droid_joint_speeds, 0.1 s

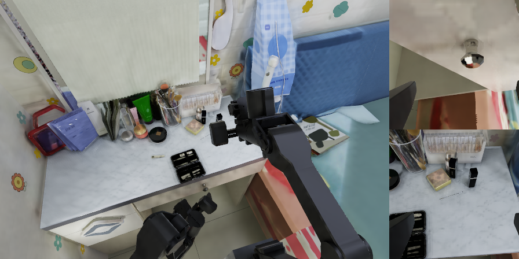R joints -1 72 75 -46 -1 -1, 355 -235 267, 74 0 -67, 0 -100 0, 86. L joints -60 144 42 76 -21 -74, 276 -125 -94, 73 -55 -42, 4 -57 82, 86. Camera 7 -15 747, 60 -16 -79, -26 -97 0

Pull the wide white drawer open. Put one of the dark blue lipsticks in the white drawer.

[-0.07, 0.60, 0.51, -0.16, -0.04, -0.12, 0.00, 0.00, 0.00, 0.00, 0.00, 0.00, 0.00, 0.00]
